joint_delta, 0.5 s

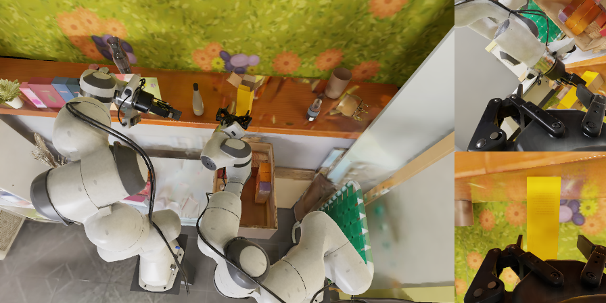R joints -58 -72 90 -133 -20 172 97, 573 19 452, 94 -28 -20, 29 96 0, 88. L joints 24 -8 0 -125 -57 72 81, 420 238 563, -12 -93 -34, 72 15 -67, 88. Camera -148 35 1288, 51 2 -86, 7 -100 2

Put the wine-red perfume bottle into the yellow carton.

R539518490468498493493499 L500500500500500500500499
